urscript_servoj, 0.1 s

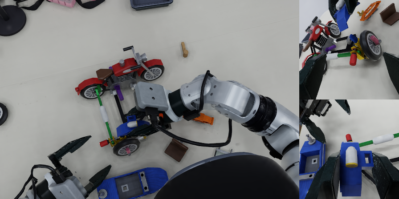R joints -44 -32 30 -21 38 60 39, 237 46 105, 1 86 -52, 98 -11 -17, 34. L joints 1 73 -36 6 -14 -57 -13, 203 130 79, 43 -88 -20, -80 -28 -53, 74. Camera 76 54 684, 33 -10 -94, -28 -96 0
servoj([-0.7650, -0.5592, 0.5240, -0.3643, 0.6640, 1.0465, 0.6773]) # right
rq_move(148) # right
servoj([0.0176, 1.2728, -0.6241, 0.0983, -0.2495, -1.0034, -0.2336]) # left
rq_move(25) # left

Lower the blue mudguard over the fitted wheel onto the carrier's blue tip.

servoj([-0.8052, -0.5234, 0.5960, -0.2912, 0.6317, 0.9832, 0.7324]) # right
rq_move(184) # right
rq_move(24) # left
